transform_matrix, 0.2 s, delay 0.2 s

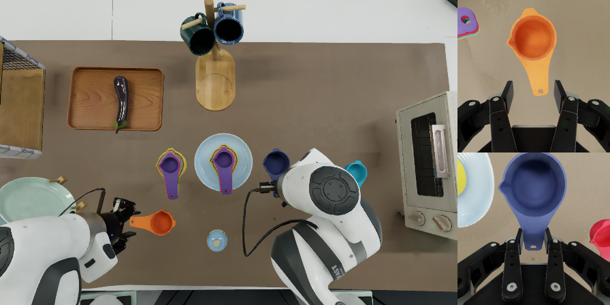R 441 -151 77, 0 2 -100, 5 -100 -2, 34. L 341 257 94, -6 -15 -99, -98 18 3, 54. Camera 461 -5 753, 11 0 -99, 0 -100 0
right matrix: 0.999 0.049 -0.002 0.441 0.049 -0.999 0.023 -0.151 0.000 -0.023 -1.000 0.077; gripper: 0.034
left matrix: -0.171 -0.984 -0.056 0.341 -0.973 0.177 -0.151 0.257 0.158 0.029 -0.987 0.094; gripper: 0.054

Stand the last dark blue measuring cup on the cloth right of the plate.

right matrix: 0.996 0.086 -0.015 0.458 0.086 -0.996 0.004 -0.153 -0.015 -0.005 -1.000 0.050; gripper: 0.000
left matrix: -0.046 -0.999 -0.004 0.332 -0.987 0.046 -0.155 0.268 0.155 -0.003 -0.988 0.082; gripper: 0.053
